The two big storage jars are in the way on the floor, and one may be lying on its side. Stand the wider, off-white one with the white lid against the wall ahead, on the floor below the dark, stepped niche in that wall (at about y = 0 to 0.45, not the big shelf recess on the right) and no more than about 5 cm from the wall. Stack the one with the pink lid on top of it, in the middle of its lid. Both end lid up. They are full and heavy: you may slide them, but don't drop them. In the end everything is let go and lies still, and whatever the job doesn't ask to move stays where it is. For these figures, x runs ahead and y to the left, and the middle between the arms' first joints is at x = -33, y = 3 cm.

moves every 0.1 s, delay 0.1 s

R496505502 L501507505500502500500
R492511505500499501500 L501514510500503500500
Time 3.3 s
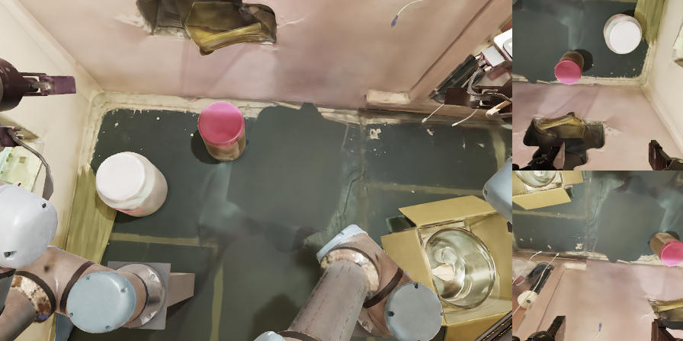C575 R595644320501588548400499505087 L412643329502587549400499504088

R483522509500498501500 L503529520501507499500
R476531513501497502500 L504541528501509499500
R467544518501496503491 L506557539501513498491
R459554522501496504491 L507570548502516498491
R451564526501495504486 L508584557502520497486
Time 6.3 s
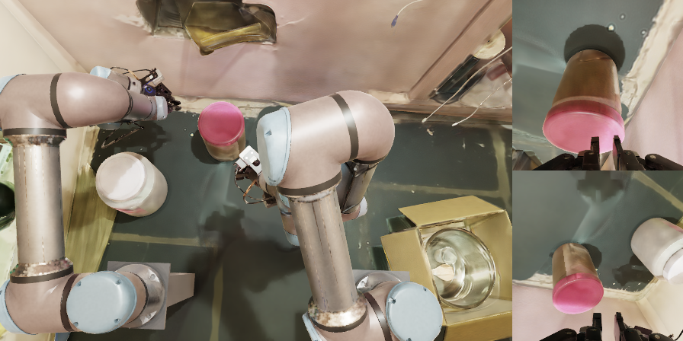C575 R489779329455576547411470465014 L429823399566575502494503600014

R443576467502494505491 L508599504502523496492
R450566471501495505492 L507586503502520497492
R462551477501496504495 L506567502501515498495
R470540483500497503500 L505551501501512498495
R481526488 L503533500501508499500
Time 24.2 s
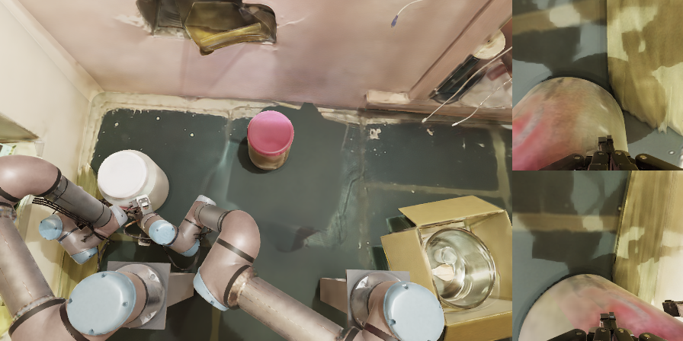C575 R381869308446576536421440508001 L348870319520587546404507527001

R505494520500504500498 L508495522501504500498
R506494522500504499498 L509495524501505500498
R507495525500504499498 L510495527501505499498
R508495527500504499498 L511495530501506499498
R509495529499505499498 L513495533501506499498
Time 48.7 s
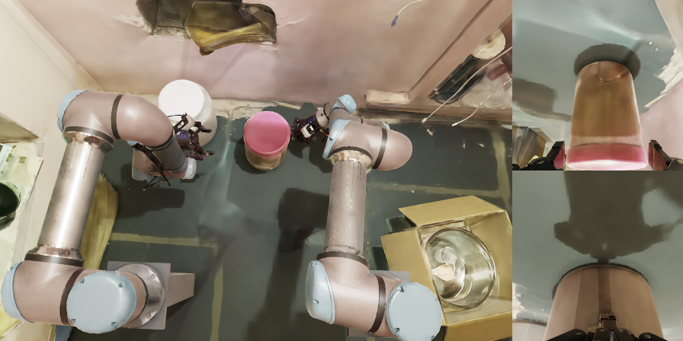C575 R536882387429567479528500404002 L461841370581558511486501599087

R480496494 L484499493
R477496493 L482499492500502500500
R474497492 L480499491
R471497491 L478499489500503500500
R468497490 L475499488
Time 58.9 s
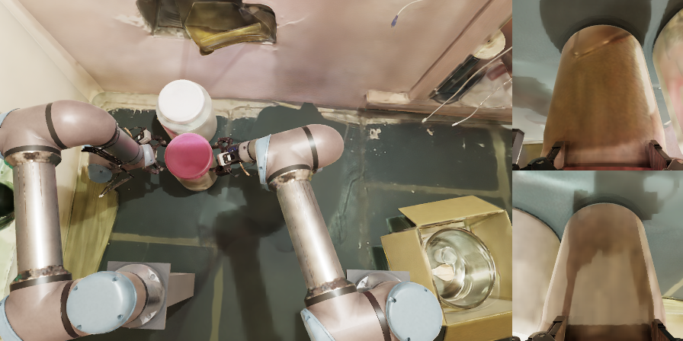C575 R453851356418558503496499400087 L418851357582557496504500600087

R500474502 L500474502
R499477502 L500478502
R499483502 L500484502
R499488502 L500489502
R500492502 L500493502
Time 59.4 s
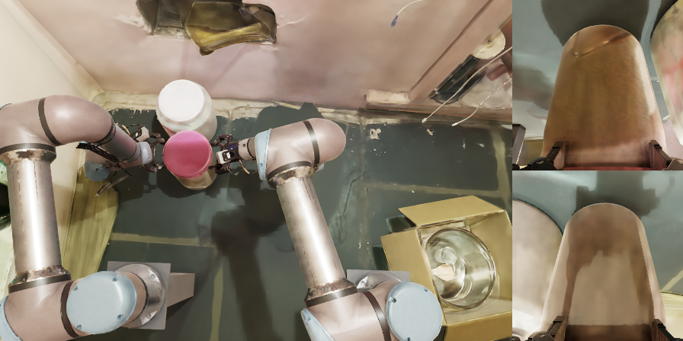C575 R453844356418558503496500400087 L418844357582557497504500600087

R500495502 L500495502
R500497502 L500497502
R500498502 L500498502
hold
hold
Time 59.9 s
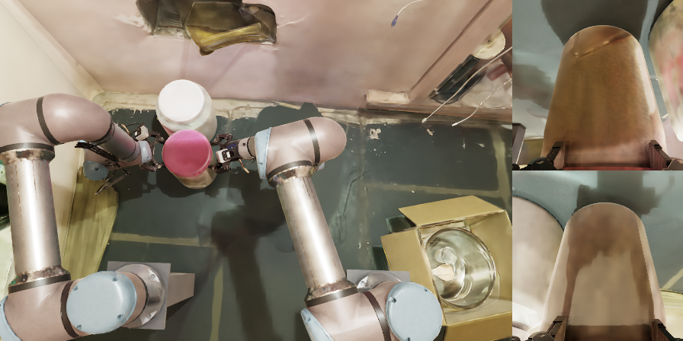C575 R453842356418557503496500400087 L418843357582557497504500600087

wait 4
R500502499
R500502498
R500502498 L501501498
R500502498 L501501498
R500496498 L501495498
R500490498 L501489498
R500481498 L501480498
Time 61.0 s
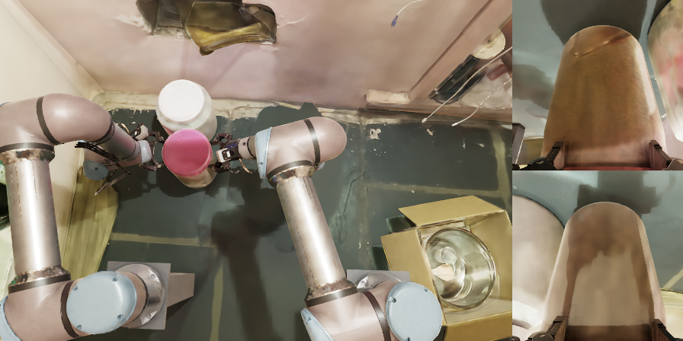C575 R453842356418557504496500400087 L418842358582557497504500600087

R499471501 L500471501
R499463502 L500464501
R499458501 L500460501
R499454501 L500456501
R499452501 L500454501
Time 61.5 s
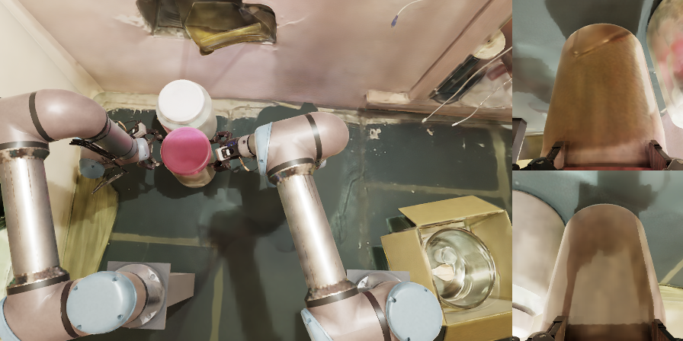C575 R453834356418557503496500400087 L418834357582557497504500600087

R499452501 L500453501
R499451501 L500453501
R499451501 L500453500
R499451501 L500453500
R499451501 L500453500
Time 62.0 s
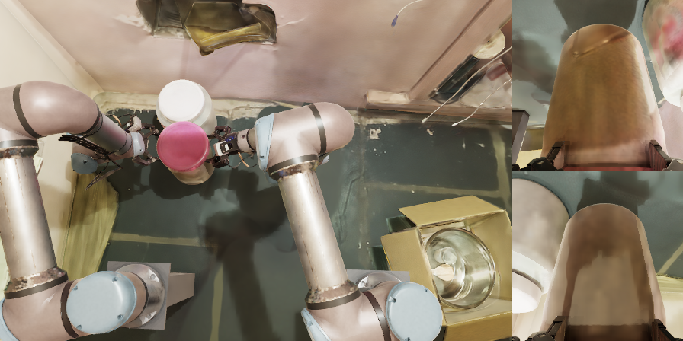C575 R453822356418557503496500400087 L418822357582557497504500600087

R499452501 L500453500
R499452501 L500453500
R499452501 L500453500
R499452501 L500453500
R499452501 L500453500
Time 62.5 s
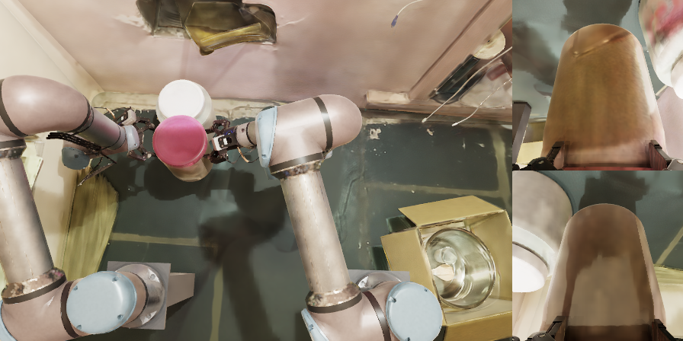C575 R453808356418557503496500400087 L418808358582557497504500600087

R499452502 L499454501
R498453503 L499455503
R498455506 L499456505
R498456508 L498458507
R497459512 L498460511
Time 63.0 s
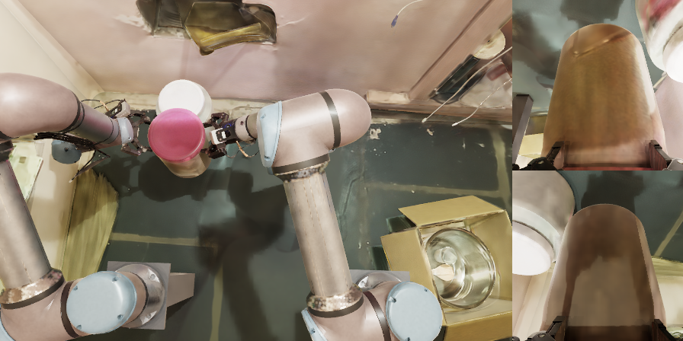C575 R453794357418557503496500400087 L418793358582557497504500600087

R497461515 L497463514
R496465517 L497467516
R496469518 L497471517
R497474517 L497476515
R497478515 L498480514
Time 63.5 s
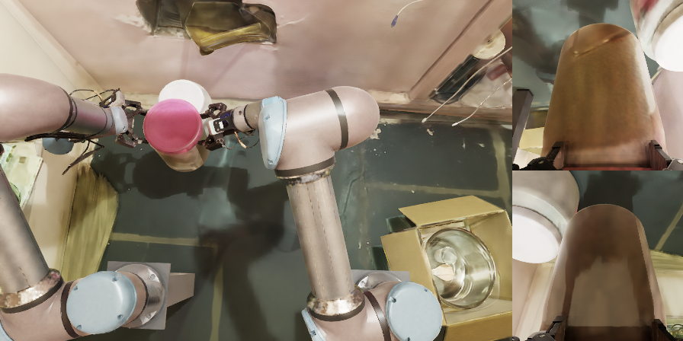C575 R452783361418557503496499400087 L417783362582557497504500600087

R498484511 L499486509
R499489507 L499491506
R499493505 L500494504
R499495503 L500496502
R500496503 L500497502
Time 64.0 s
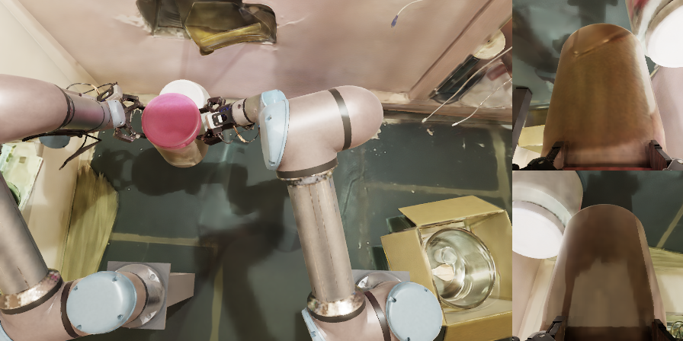C575 R452780363418557503496499400087 L417780365582557497504500600087

R500496502 L500498501
R500496502 L500498501
R500496502 L500498501
R500496502 L500498501
R500496502 L500498501
R499497502 L500498501
R499497501 L500498501
R499497501 L500498501
R499497501
R500497501
R500497501
R499497506 L500498506
R498496511500501500500 L499498512500501500500
R496496518 L497498519500502500500
R495497523500502500500 L496498525
R495498526500503500500 L495499529500503500500
R494499529500503500500 L495500531500503501500
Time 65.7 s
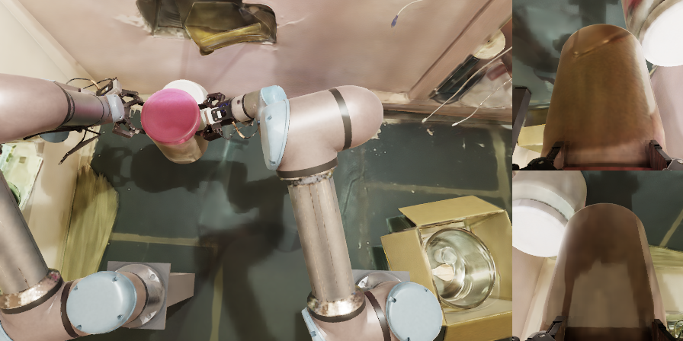C575 R451779366418557504495500400087 L417779368582557496505500600087

R494499530500504500500 L495499533500504501500
R494499531500503500500 L495499534500504501500
R494499531500503500500 L495499534500504500500
R494499531500503500500 L495499534500504500500
R494499531500503500500 L495499534500503500500
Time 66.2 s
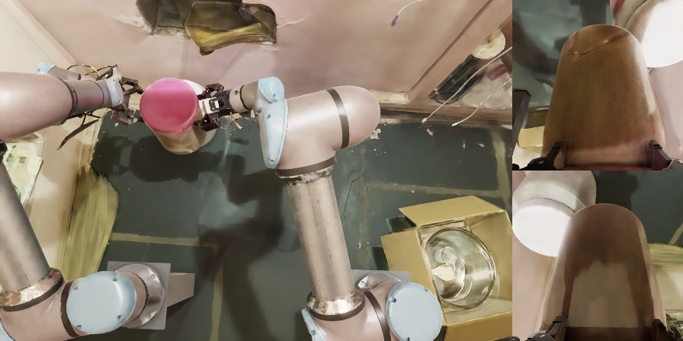C575 R450778375418557506492499400087 L415778378582557494508500600087

R494498532500503499500 L495500534500503500500
R494499532500503499500 L494500534500503500500
R494499532500503499500 L494500534500503500500
R494499532501503500500 L494500534500503500500
R493499532501503500500 L494500534500503500500
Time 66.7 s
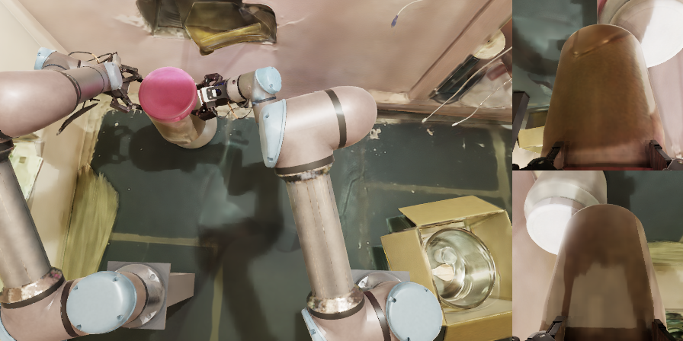C575 R448778385419558509489499401087 L413778389582557491511500599087

R493499532 L494500534500503500500
R494500532500503500500 L495500534
R494500532 L495500533
R494500532 L495501533500502501500
R494500533 L495501533
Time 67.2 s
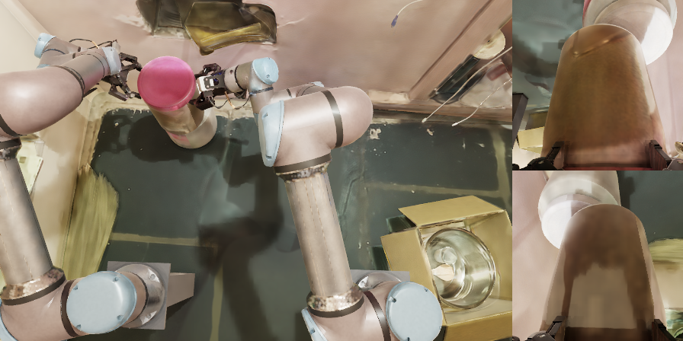C575 R446778395419557511486500401087 L412778400582557489514500599087

R494501533 L495501533
R494501533500502500500 L495501533500502500500
R494501532 L495501533
R495500529 L495501530
R495500527 L496501527
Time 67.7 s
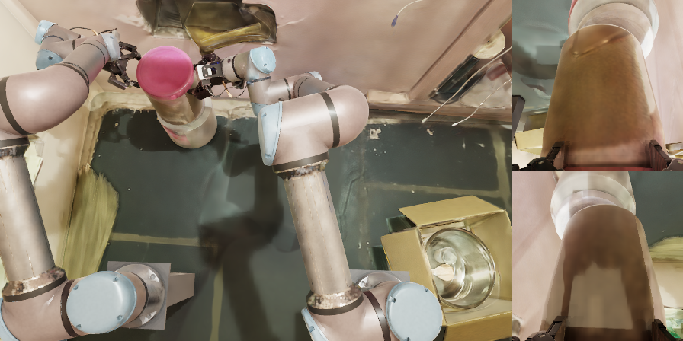C575 R445779404419557512485499401087 L410779410581557488515500599087

R496500522 L496501522
R496500519 L497501519500501500500
R498500513 L498501513
R499500509 L499500508
R499500505 L500500504
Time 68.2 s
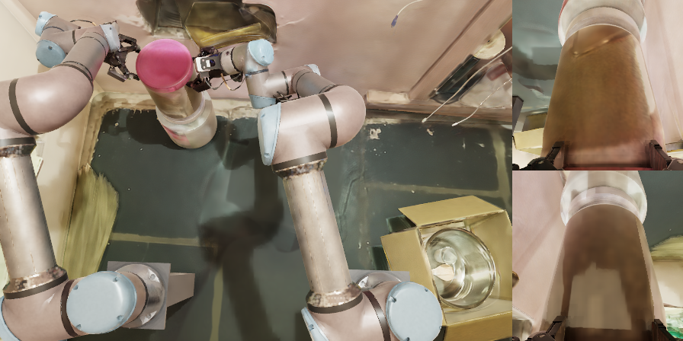C575 R444779411419557513484499401087 L409779416581557487516500599087

R500500503
hold
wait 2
R501504501 L501505500
R501509501 L501510500
R501512501 L502513500
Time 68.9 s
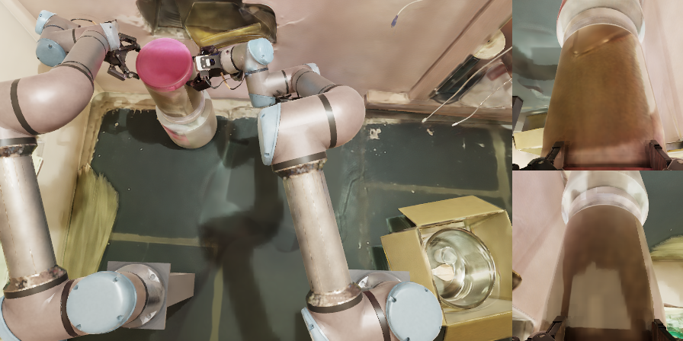C575 R444779411419557513484499401087 L409779417581557487516500599087

R501513501 L502515501
R501512501 L501514501
R501511501 L501513501
R501511501 L500512500
R501510501 L500512500
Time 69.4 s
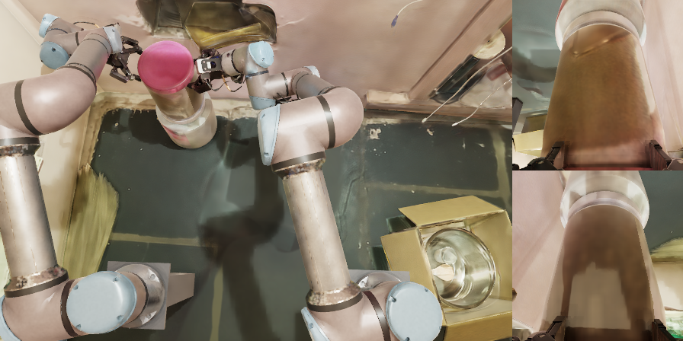C575 R444783411419558513484499401087 L410783417581557487516500599087

R501510501 L499511500
R502511501 L499511500
R507510499 L494509501
R513509498 L488507501
R512506498 L489505501
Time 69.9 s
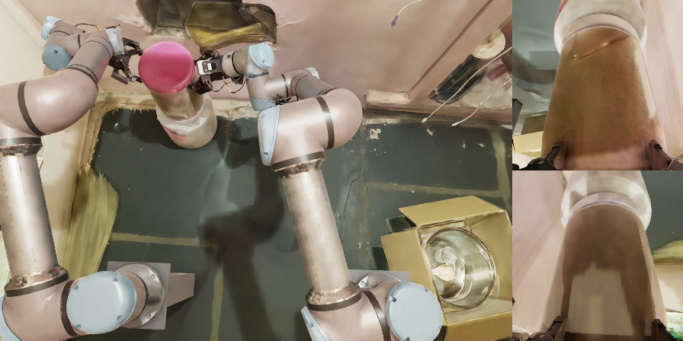C575 R444785412419557513484500401087 L409786417581557487516500599087

R510505498 L489503500
R506502499 L492503499
R504500500 L495502499
R502500500 L496502499
L497502499
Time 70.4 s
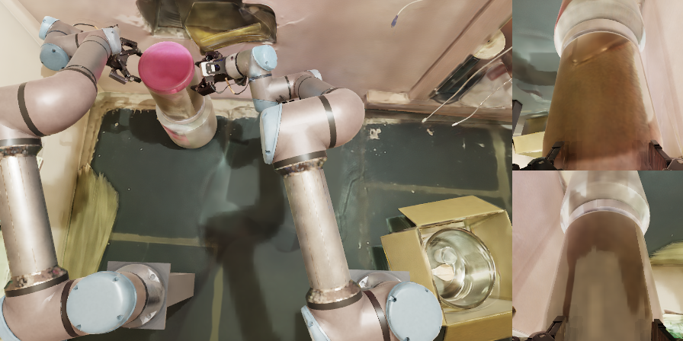C575 R447787411419557513484499401087 L407786418581557487516499599087

L498502499
L498502499
hold
hold
hold
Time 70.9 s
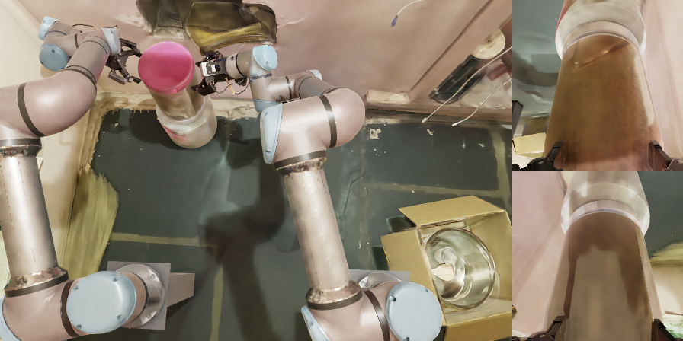C575 R447787411419557513484500401087 L407787418581557487516500599087

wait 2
R507497499 L496498501
R514495498 L491496502
R526490495 L483493501
R536485492 L475491501
R541478478 L474484483
R542472464 L474478466
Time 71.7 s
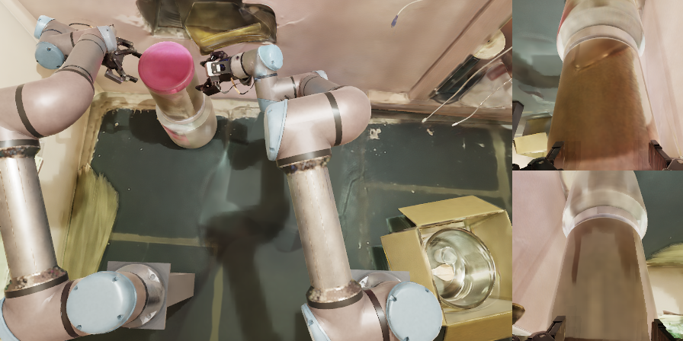C575 R452785410419558513484500401087 L403786418581557487516500599087

R538468448 L479471446
R533466437 L484464431
R529466433 L488464425
R525467432 L491465423
R521471439 L493468430
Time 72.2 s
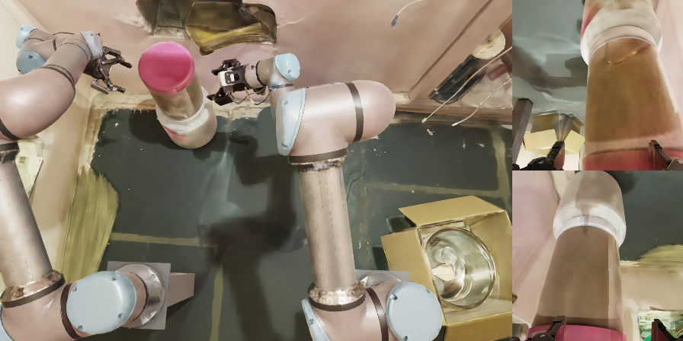C575 R463775395419558513484500401087 L397778402581557487516500599087

R518474446 L495472437
R514480458 L496477451
R511484467 L497482462
R507490478 L498488475
R504494487 L499492485
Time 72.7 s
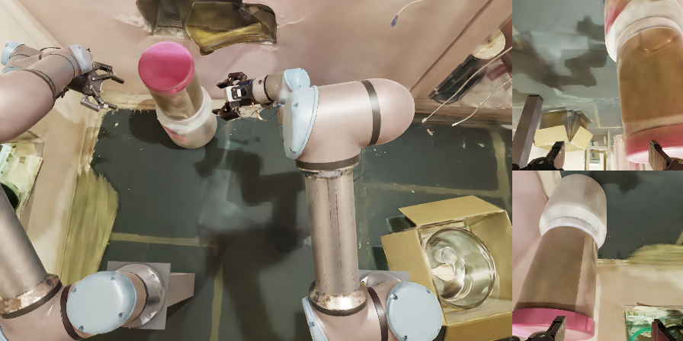C575 R468768380419558513484500401087 L395770385581557487516500599087

R502497493 L499495492
R501498497 L499496497
R500499498 L499497499
L500498500
hold
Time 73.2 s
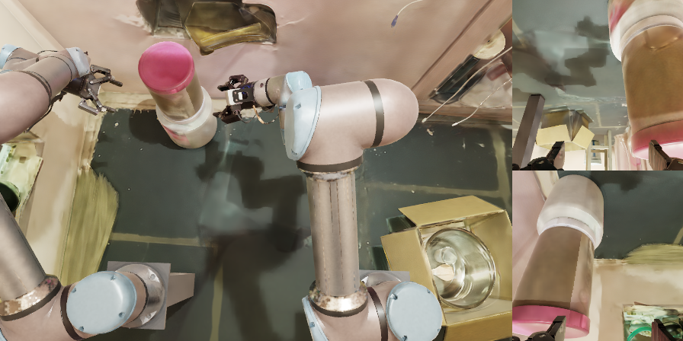C575 R469767378419558513484500401087 L394769382581557487516500599087

hold
hold
hold
hold
hold
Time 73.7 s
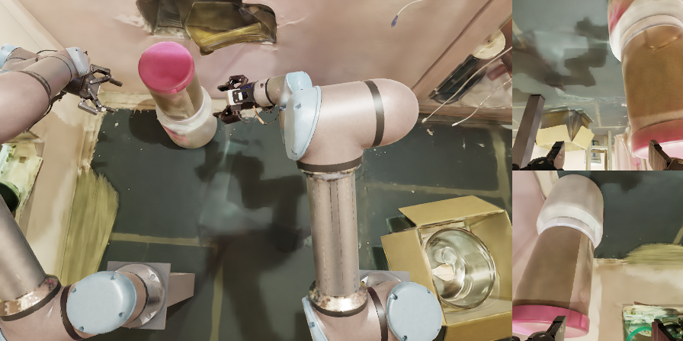C575 R469767377419557513484500401087 L394769382581557487516500599087

hold
hold
hold
hold
hold
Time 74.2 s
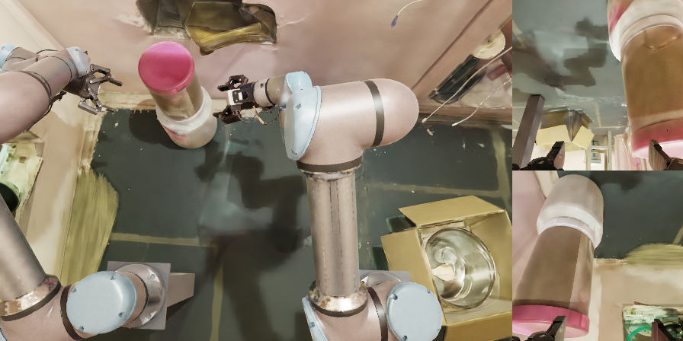C575 R469767377419557513484500401087 L394769382581557487516500599087

hold
hold
hold
hold
hold
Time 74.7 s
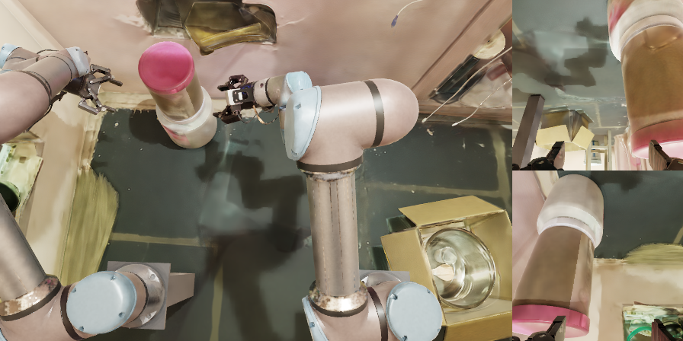C575 R469767377419557513484500401087 L394769382581557487516500599087

done
